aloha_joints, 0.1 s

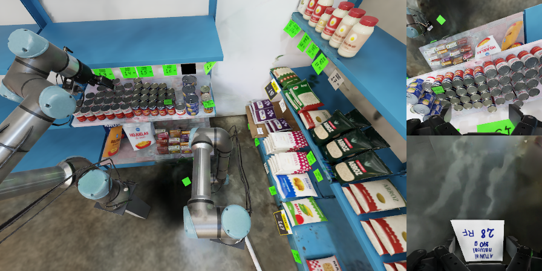R joints 103 5 101 -196 -90 -27, 375 -82 5, 0 0 -100, -64 77 0, 81. L joints 72 -127 112 -102 -81 -16, 369 371 938, 49 1 -87, -1 100 1, 88. Camera -109 -200 1453, 53 13 -84, 24 -97 0
[1.260, -2.224, 1.953, -1.786, -1.411, -0.280, 1.00, 1.794, 0.079, 1.769, -3.419, -1.574, -0.465, 0.92]

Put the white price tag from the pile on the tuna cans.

[1.260, -2.224, 1.953, -1.786, -1.411, -0.280, 1.00, 1.795, 0.079, 1.770, -3.420, -1.574, -0.464, 0.80]
